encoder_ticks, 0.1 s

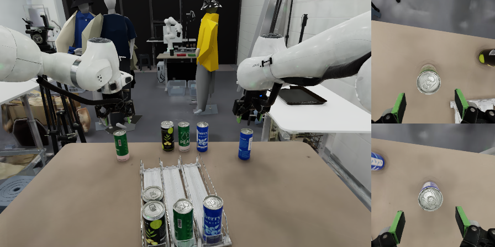R joints 4 19 9 -94 -4 129 5, 708 -262 185, 27 5 -96, 19 -98 0, 75. L joints 2 19 -18 -94 15 126 -32, 704 266 179, 27 5 -96, 19 -98 0, 75. Camera -153 -26 581, 90 2 -43, 1 -100 -2
2090,2262,2148,979,2000,3511,2100,75,2076,2265,1839,981,2221,3482,1682,75

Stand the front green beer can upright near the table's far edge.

2090,2262,2148,979,2000,3511,2100,75,2077,2263,1839,981,2220,3481,1684,75
